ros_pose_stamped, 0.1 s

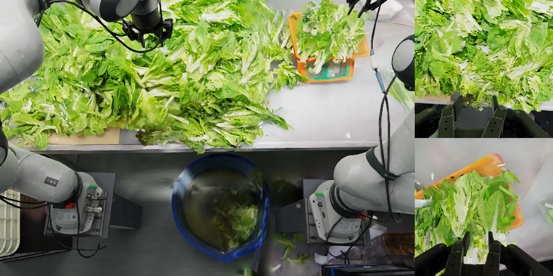R 652 -524 246, -20 9 -98, -33 -94 -2, 35. L 407 173 375, 0 0 -100, 9 -100 0, 54. Camera -152 -13 1193, 31 1 -95, 3 -100 0
right_pose: {position: {x: 0.6523, y: -0.5236, z: 0.2461}, orientation: {x: -0.981, y: 0.164, z: 0.105, w: 0.029}}
right_gripper: {position: 0.0347}
left_pose: {position: {x: 0.4071, y: 0.1726, z: 0.3754}, orientation: {x: -0.999, y: -0.043, z: 0.000, w: 0.002}}
left_gripper: {position: 0.0536}

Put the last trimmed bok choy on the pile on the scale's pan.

right_pose: {position: {x: 0.5937, y: -0.4945, z: 0.2653}, orientation: {x: -0.985, y: 0.169, z: 0.022, w: 0.005}}
right_gripper: {position: 0.0346}
left_pose: {position: {x: 0.4070, y: 0.1725, z: 0.3756}, orientation: {x: -0.999, y: -0.043, z: 0.000, w: 0.002}}
left_gripper: {position: 0.0531}
